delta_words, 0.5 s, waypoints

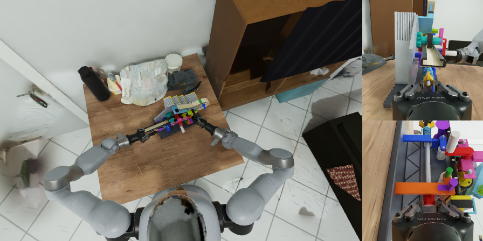R 49 1181 489, -81 -3 59, 1 -100 -4, 24. L -165 1185 391, 90 15 40, 42 -7 -91, 21. Camera 1264, -1 93 36, 100 1 0

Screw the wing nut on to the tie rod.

R right 0 close 24 L right 2 up 1 away 1 tipaway 22 tipleft 10 close 21
